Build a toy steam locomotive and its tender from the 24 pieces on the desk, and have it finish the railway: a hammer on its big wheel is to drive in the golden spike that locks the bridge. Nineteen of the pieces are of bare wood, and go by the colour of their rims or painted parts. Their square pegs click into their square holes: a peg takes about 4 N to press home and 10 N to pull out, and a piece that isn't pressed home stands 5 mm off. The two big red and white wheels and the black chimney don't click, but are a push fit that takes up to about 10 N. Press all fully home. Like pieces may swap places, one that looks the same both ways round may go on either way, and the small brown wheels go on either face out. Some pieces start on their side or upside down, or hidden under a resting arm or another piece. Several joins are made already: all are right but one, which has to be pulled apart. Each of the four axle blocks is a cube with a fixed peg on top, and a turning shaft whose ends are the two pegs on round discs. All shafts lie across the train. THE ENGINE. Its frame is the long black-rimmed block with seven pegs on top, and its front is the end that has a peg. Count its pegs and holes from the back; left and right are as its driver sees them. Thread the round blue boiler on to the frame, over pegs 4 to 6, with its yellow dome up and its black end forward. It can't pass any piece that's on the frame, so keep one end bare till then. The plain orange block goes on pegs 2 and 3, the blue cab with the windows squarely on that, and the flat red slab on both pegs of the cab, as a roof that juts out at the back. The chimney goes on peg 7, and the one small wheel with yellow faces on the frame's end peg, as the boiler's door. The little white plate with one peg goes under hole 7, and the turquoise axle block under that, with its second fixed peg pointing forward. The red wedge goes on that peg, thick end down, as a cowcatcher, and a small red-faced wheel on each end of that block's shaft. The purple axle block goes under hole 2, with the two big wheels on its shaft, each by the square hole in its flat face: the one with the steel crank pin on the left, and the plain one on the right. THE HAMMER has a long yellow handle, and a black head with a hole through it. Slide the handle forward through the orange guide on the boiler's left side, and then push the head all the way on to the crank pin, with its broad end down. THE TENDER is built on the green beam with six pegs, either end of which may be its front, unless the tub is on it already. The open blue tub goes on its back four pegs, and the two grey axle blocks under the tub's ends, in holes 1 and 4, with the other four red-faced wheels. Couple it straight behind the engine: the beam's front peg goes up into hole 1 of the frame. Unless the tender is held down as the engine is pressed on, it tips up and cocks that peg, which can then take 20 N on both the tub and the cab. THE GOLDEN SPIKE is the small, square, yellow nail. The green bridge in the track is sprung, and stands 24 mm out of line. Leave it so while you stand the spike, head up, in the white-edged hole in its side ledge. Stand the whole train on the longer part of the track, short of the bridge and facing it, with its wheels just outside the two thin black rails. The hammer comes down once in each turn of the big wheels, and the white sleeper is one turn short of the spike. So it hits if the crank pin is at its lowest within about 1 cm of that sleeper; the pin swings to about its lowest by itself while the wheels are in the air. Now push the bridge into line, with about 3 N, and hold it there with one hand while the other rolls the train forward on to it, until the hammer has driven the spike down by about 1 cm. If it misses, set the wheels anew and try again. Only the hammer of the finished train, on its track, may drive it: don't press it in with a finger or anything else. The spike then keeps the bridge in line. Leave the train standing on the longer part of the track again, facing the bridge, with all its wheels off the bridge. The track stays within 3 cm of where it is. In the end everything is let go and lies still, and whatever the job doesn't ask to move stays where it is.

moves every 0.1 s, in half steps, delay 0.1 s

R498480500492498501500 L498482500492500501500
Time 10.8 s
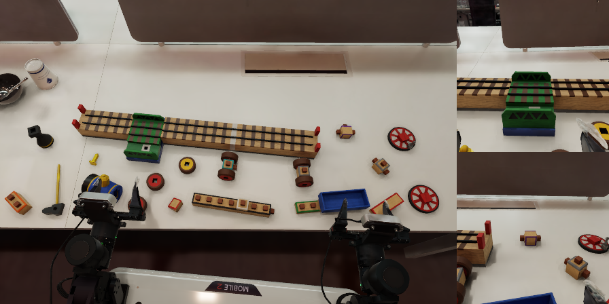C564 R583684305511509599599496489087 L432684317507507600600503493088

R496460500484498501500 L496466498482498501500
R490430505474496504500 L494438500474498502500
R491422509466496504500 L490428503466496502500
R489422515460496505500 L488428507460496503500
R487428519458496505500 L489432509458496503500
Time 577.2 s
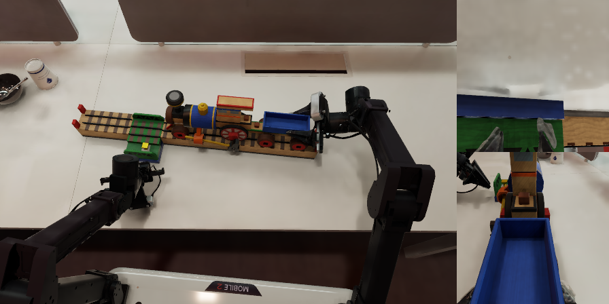C564 R541688361404525511512500599052 L432713342489571570401500485026

L501494510
L500496506
L500496506
L500496506
hold
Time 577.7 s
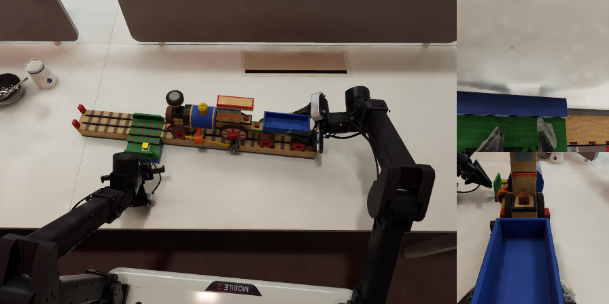C564 R541688361404526511512500599052 L432712344489570570401500485026

hold
hold
hold
L500500500500500500474
L500500500500500500474
L500500500500500500487
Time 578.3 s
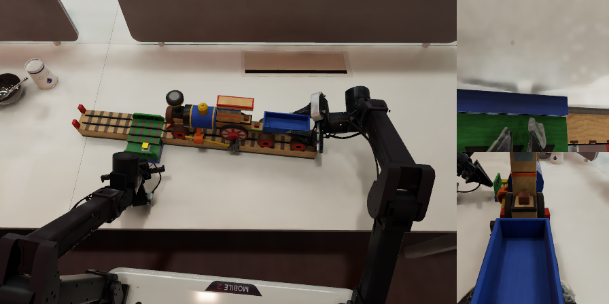C564 R541688361404526511512500599052 L432712344489570570401500485006

hold
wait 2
L501500510
L501498518
L504498524
L504498526
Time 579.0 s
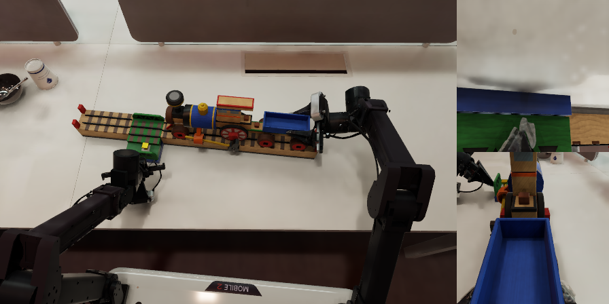C564 R541688361404526511512500599052 L432712346489570570401500485000

L502498524
L502498522
L501496518
L501494516
L501494516
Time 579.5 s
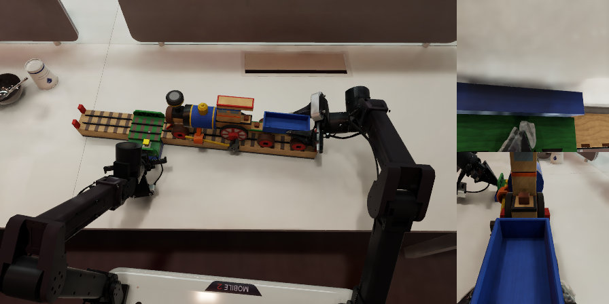C564 R541688361404526511512500599052 L433713351489571570401500485000

L501494514
L503492516
L503492518
L501492516
L501492510
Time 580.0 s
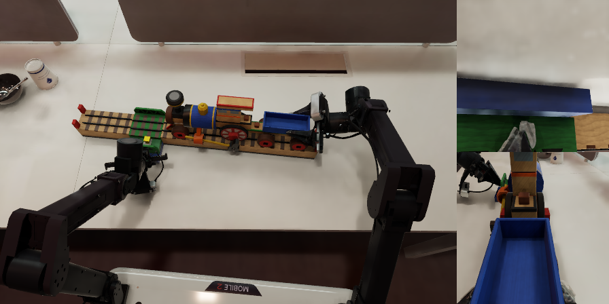C564 R541688361404526511512500599052 L433713353489571569401499485000

L501492508
L500492506
L500492506
L500492506
L500492506
L500494506
L500494506
L500494504
L500496504
L500496504
L500496504
L500496504
L500496504
L500496504
L500496504
L500496504
L500496502
L500496502
R480500501 L500496502
R462500505 L500498502
R444498508
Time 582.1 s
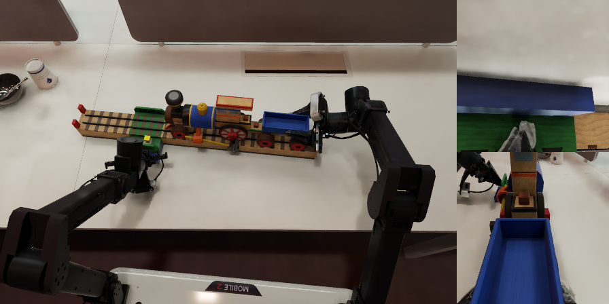C564 R539688362404525511512500599052 L433712353489571569401500485000

R440498508 L500496502
R440498506
R442498506
R442498506
R442498506
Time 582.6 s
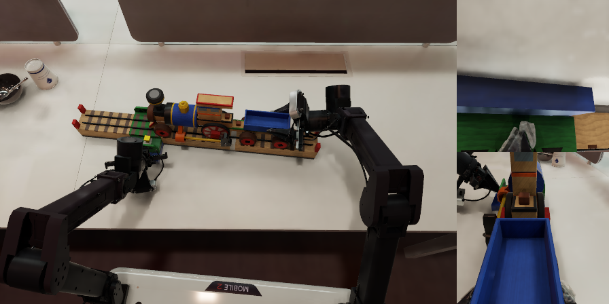C564 R525687363404526511511500599052 L433712353489571569401500485000

R442498506
R442498506
R442498506
R442498506
R442496506
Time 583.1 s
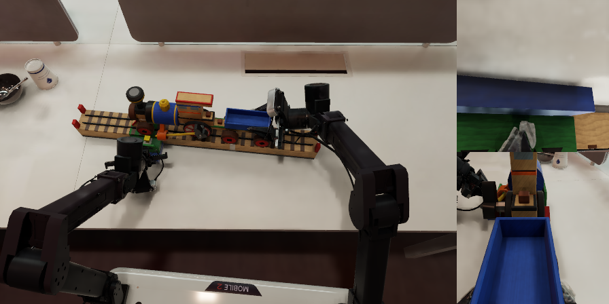C564 R513687364404527511512500599052 L433712353489571569401500485000

R442496506500498504490
R442496506
R444496506
R444496504
R444496504
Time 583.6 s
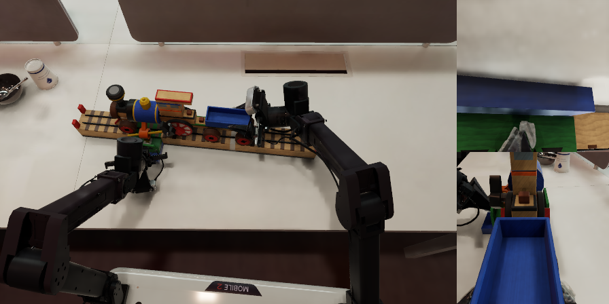C564 R499687366404526511512500599052 L433712353489571569401500485000

R444496504
R444496504
R446496504
R446496504
R444494504
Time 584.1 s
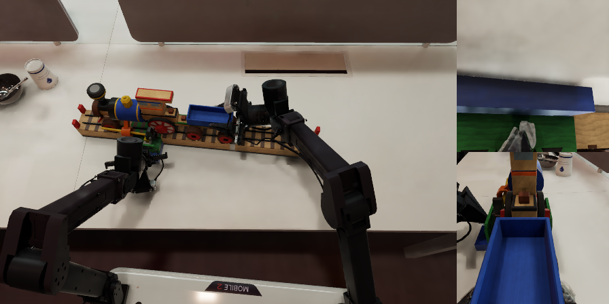C564 R486687367404527511512500599052 L433712353489571569401500485000

R444494504
R446496504
R448496504
R468496500
R488496499
